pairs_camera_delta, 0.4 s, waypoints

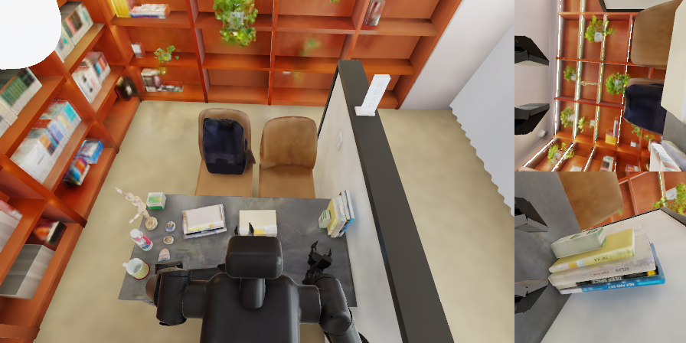R 338 387 1327, 42 -56 71, 85 51 -11, 59. L -63 261 1233, -6 -87 49, -99 11 6, 47. Camera 1406, 1 -57 -82

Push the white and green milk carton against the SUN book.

R: position x=-3 y=-12 z=-17 rotation rx=-0.1 ry=+9.0 rz=-13.0 grip=+2 | L: position x=+0 y=+0 z=+0 rotation rx=+0.0 ry=+0.0 rz=-0.1 grip=+1
